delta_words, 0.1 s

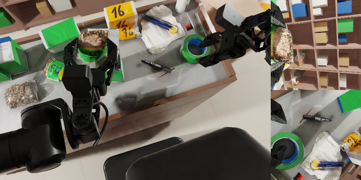R 225 659 322, -47 87 16, 33 1 94, 51. L -116 493 287, -5 20 98, 100 3 4, 73. Camera 745, 0 96 27, 100 0 0

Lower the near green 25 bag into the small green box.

R right 0 close 1 L right 14 down 12 away 13 tipaway 1 ccw 2 tipright 3 close 22
